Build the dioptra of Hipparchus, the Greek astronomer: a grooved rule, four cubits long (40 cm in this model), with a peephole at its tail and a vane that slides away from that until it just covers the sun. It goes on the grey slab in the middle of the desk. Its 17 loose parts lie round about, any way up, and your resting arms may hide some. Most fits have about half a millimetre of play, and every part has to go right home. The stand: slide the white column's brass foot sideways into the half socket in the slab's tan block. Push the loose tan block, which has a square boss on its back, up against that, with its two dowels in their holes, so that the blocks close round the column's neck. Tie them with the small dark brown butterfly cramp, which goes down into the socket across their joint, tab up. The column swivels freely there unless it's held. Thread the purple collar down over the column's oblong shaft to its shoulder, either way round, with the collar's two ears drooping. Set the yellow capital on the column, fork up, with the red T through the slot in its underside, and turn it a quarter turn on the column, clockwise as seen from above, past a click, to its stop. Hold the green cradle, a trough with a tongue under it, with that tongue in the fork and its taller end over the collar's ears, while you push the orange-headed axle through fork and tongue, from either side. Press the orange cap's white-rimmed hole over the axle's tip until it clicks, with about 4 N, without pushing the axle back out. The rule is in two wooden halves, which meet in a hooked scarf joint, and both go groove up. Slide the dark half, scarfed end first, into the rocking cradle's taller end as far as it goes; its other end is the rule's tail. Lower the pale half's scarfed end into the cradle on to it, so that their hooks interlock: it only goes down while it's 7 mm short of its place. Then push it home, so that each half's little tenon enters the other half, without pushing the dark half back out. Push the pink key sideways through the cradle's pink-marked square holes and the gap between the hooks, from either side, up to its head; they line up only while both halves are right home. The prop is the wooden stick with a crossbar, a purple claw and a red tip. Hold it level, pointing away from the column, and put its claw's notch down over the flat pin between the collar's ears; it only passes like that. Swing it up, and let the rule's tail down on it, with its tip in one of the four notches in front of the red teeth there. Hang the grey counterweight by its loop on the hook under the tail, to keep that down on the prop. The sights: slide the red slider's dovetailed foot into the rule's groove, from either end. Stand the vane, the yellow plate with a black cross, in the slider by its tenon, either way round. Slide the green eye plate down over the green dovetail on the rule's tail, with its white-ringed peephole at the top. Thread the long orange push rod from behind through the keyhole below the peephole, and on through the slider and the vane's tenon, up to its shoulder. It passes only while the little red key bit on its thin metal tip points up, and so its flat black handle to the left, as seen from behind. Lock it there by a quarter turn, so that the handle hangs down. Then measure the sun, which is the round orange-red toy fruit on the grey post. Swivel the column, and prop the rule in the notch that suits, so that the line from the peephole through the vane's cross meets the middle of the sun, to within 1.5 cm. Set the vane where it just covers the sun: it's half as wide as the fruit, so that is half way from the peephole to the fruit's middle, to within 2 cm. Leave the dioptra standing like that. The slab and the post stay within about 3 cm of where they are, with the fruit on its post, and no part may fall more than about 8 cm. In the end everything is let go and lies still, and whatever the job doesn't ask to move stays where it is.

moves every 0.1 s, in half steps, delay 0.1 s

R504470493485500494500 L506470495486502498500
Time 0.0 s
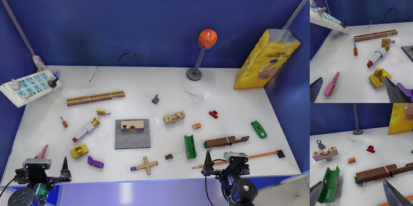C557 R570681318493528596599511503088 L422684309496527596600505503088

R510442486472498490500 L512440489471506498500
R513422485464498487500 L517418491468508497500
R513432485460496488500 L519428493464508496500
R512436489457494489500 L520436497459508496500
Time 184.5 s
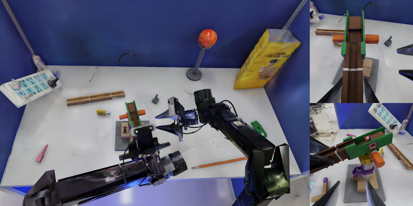C557 R510670336407535493493501600037 L497672325472547583595500532026

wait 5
R537484503494522486500 L500506500510500503490
R574470505486544471500 L502514499515500505490
R599462504481560465500 L501512498513500506490
R603474497477564466500 L500506500507500504490
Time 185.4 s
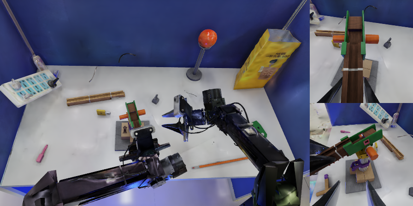C557 R520663337412547511515504599037 L497673325472543586595499532026

R605480489476568470500 L501504502503500503514
R605482483477570472500 L501504502503500503512
R607484475480572475500 L504508499501502502509
R609486470483574478500 L514514489496504499500
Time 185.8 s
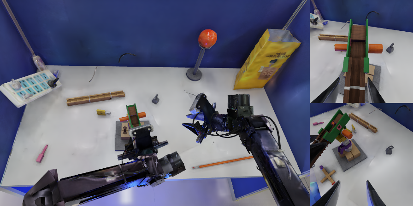C557 R538658334432563538555509583037 L495672327469539587594499534037

R608488461486574483500 L519504472
R607488456487576486500 L520492460
R605490450491576489500 L510474465493496494505
R604492445492578491500 L496462478491490489505
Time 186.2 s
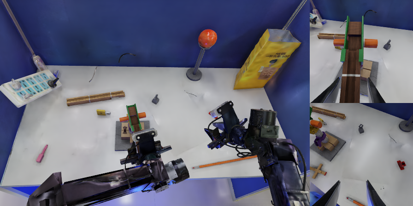C557 R557654326462571560587505550037 L498670322470540587594499533039

R602494438496578493500 L474454505485482479508
R599496433500578494500 L458450521481476473506
R565500457499550496500 L438456542474470467507
R532504484496524499500 L429462550471466464500
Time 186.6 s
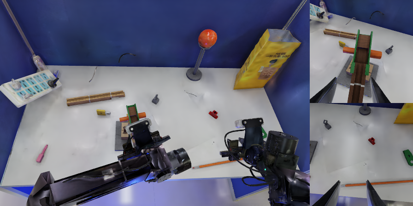C557 R573652315492571570600502510037 L492660326465552578588489547048

R510506501496508499500 L421486556465464463500
R508502502 L419504555461464461500
R508500502 L418520551459464461500
R508500502 L419526547460464459500
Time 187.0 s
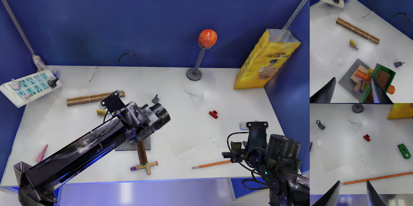C557 R574653315493572569600502508037 L475657339463575555568481571050

R506500502 L423528542461466455500
R503498503 L425526541467466451500
L440534547474468448500
L453544553478468448500
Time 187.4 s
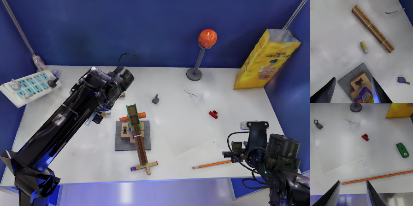C557 R574653315494572569600502506037 L458661349476592531542481589050

L476560562482472447500
L488568567488472449500
L497574572494474450500
L497574574497474453500
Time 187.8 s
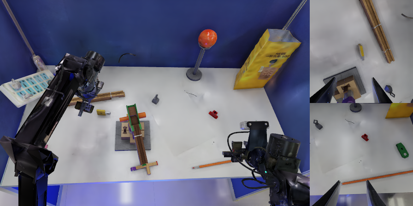C557 R574653315495572569600502506037 L452673362498598520518481597050

L490574576501474454500
L484574575501474454500
L479566571501476454500
L476564566501478454500
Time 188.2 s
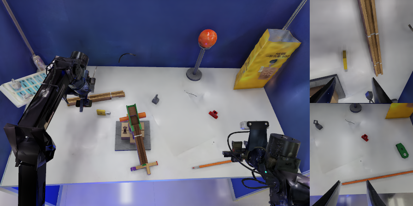C557 R574653316495572569600502506037 L445688375518596520495480598050

L480546553503482463500
L486530542505486468500
L490522535506490473500
L490524533504490472500
